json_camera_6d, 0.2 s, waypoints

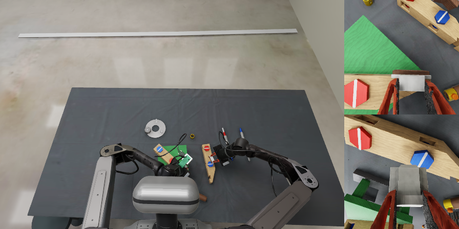R 232 247 1107, -37 42 83, 38 88 -28, 25. L 59 279 1038, 37 10 93, 71 61 -35, 25. Camera 1212, -2 -50 -87
{"right": {"position": [0.232, 0.247, 1.107], "rotation": [0.848, -0.213, 0.484, 0.382, 0.881, -0.281], "gripper": 0.025}, "left": {"position": [0.059, 0.279, 1.038], "rotation": [0.597, -0.788, -0.150, 0.714, 0.607, -0.349], "gripper": 0.025}}

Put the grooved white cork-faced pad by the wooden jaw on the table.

{"right": {"position": [0.231, 0.261, 1.102], "rotation": [0.846, -0.104, 0.522, 0.313, 0.891, -0.329], "gripper": 0.000}, "left": {"position": [0.059, 0.279, 1.038], "rotation": [0.597, -0.788, -0.151, 0.714, 0.607, -0.349], "gripper": 0.000}}
